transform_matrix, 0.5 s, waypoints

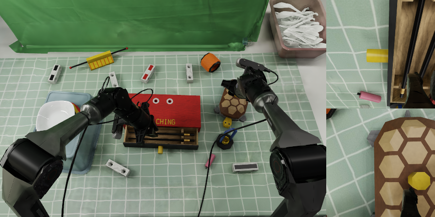R 451 -282 103, 40 -14 -91, -37 -93 -1, 38. L 303 22 81, -9 -42 -90, 100 -6 -7, 16. Camera 6 -30 848, 45 2 -89, 2 -100 -2
right matrix: 0.842 -0.367 0.396 0.451 -0.338 -0.930 -0.143 -0.282 0.420 -0.013 -0.907 0.103; gripper: 0.038
left matrix: 0.020 0.996 -0.091 0.303 0.906 -0.057 -0.420 0.022 -0.424 -0.074 -0.903 0.081; gripper: 0.016

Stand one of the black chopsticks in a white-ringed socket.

right matrix: 0.843 -0.359 0.401 0.450 -0.332 -0.933 -0.138 -0.282 0.424 -0.017 -0.906 0.102; gripper: 0.039
left matrix: -0.014 0.995 -0.103 0.302 0.905 -0.031 -0.424 0.023 -0.425 -0.099 -0.900 0.073; gripper: 0.015
